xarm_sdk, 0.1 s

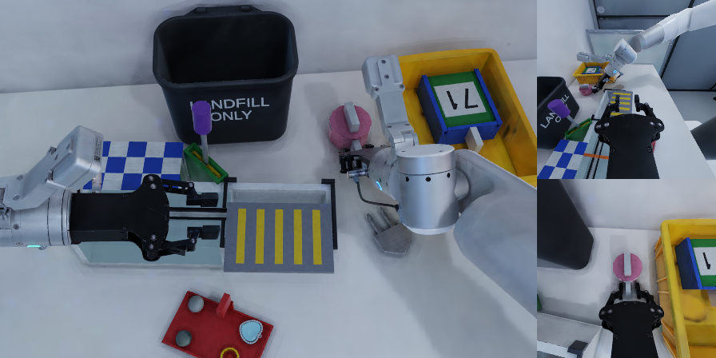R 672 -176 20, 67 10 -74, 15 -99 0, 28. L 488 37 192, 6 -98 -19, -100 -7 2, 31. Camera 203 -19 744, 51 -2 -86, -4 -100 0
right.set_servo_cartesian([671.7, -176.0, 19.7, -179.8, -42.5, 8.2])
right.set_gripper_position(344)
left.set_servo_cartesian([488.0, 37.0, 191.9, 174.1, -79.2, -80.4])
left.set_gripper_position(378)

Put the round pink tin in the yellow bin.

right.set_servo_cartesian([672.3, -174.1, 20.2, -179.6, -42.6, 8.3])
right.set_gripper_position(357)
left.set_servo_cartesian([488.0, 36.8, 191.9, 174.3, -79.2, -80.6])
left.set_gripper_position(389)
